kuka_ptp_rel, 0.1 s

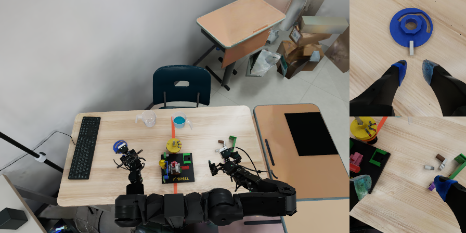R joints -26 94 -24 116 75 -8 6, 262 -224 202, 68 31 -67, 42 -91 0, 91. L joints -12 -6 -3 60 -16 28 23, 354 283 46, 57 43 -70, 59 -80 -1, 23. Camera -87 -10 1242, 50 0 -87, -3 -100 -2

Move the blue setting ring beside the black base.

R: GRIP(91.4)
L: PTP_REL {A1 -0.68, A2 0.16, A3 -0.44, A4 -1.57, A5 -0.31, A6 -0.03, A7 -1.32}
L: GRIP(23.4)
